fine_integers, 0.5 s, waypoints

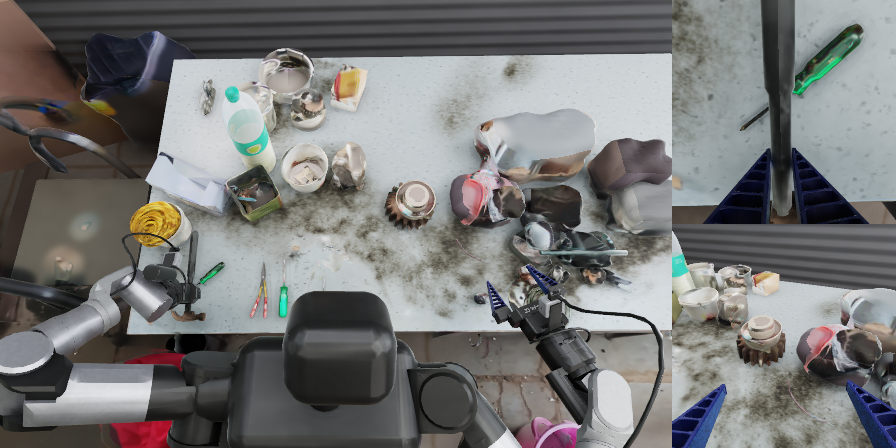R 242 -427 258, 90 34 -27, 36 -93 2, 103. L 230 407 60, 18 1 -98, 4 -100 0, 19. Camera 52 -25 1171, 33 1 -94, 0 -100 -1
24228,-42709,25836,-23059,-4470,-17557,10340,22958,40667,5983,-31259,-571,-2894,1891

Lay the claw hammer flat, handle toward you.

24228,-42709,25836,-23059,-4470,-17557,10340,23214,36557,6449,-30991,-2497,-2894,0
